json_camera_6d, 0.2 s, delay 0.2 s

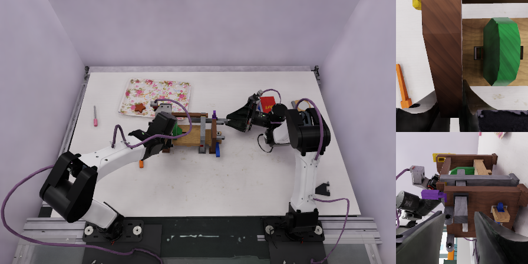R 123 -51 1033, -96 -24 14, -1 53 85, 36. L -128 25 1005, 1 -23 97, 100 3 0, 14. Camera 952, 0 -53 -85
{"right": {"position": [0.123, -0.051, 1.033], "rotation": [0.280, -0.815, 0.507, -0.009, 0.526, 0.850], "gripper": 0.036}, "left": {"position": [-0.128, 0.025, 1.005], "rotation": [0.027, -0.972, -0.234, 1.000, 0.029, -0.003], "gripper": 0.014}}

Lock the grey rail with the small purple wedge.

{"right": {"position": [0.126, -0.049, 1.033], "rotation": [0.278, -0.817, 0.506, -0.009, 0.524, 0.852], "gripper": 0.000}, "left": {"position": [-0.132, 0.025, 1.005], "rotation": [0.029, -0.974, -0.227, 1.000, 0.025, 0.018], "gripper": 0.000}}
